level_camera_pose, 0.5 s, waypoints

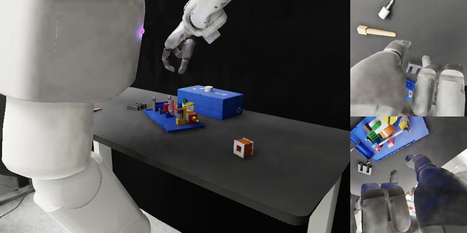R 7 145 986, 5 98 17, 64 10 -76, 28, tips -42 -81 195, -39 -115 195, -19 -80 97, 0 -82 92, 20 -87 81. L -328 246 1282, -3 100 4, 88 1 48, 32, tips -44 80 196, -42 119 197, -17 78 100, 1 80 93, 21 82 84. Camera 347, 0 30 95, 100 0 0
R502536496505598517564510424028t500500500i500500500m500500500r500500500l500500500 L418561571497600504588501548032t500500500i500500500m500500500r500500500l500500500

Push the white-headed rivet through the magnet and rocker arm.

R502536496505598517564510424029i500501500 L405572554503600495588500548033t500501500
